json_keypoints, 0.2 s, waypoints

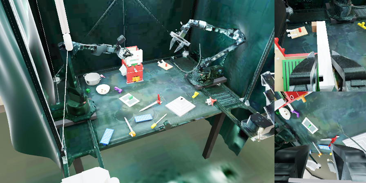R 80 -239 292, -6 59 -80, -49 -72 -50, 33. L 201 32 247, -5 -93 -36, -100 5 0, 18. Camera -1021 484 936, 73 -30 -62, -38 -93 0
{"right": {"points": [86.3, -309.9, 388.1, 92.5, -219.7, 305.0, 66.5, -257.5, 278.7]}, "left": {"points": [206.9, 143.7, 289.6, 182.4, 32.7, 246.9, 220.1, 30.8, 246.8]}}

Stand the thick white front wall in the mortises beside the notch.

{"right": {"points": [86.3, -309.9, 388.2, 92.6, -219.6, 305.2, 66.5, -257.5, 278.9]}, "left": {"points": [206.7, 144.1, 288.4, 191.0, 32.8, 245.3, 210.9, 31.8, 245.2]}}
